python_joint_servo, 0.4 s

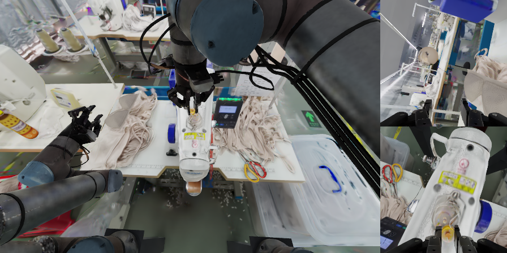R joints 114 -89 76 -77 -90 4, 397 19 406, 0 0 -100, -34 94 0, 19. L joints 94 -86 148 -231 -96 -100, 483 438 288, 98 -3 -19, -19 -20 -96, 44. Camera 77 -1 754, 59 5 -81, 4 -100 -3
right.servo_j([1.985, -1.546, 1.329, -1.344, -1.568, 0.076])
right.gripper.move(0.019)
left.servo_j([1.635, -1.502, 2.588, -4.035, -1.674, -1.748])
left.gripper.move(0.044)

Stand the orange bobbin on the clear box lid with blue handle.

right.servo_j([1.858, -1.541, 1.135, -1.156, -1.568, 0.064])
right.gripper.move(0.000)
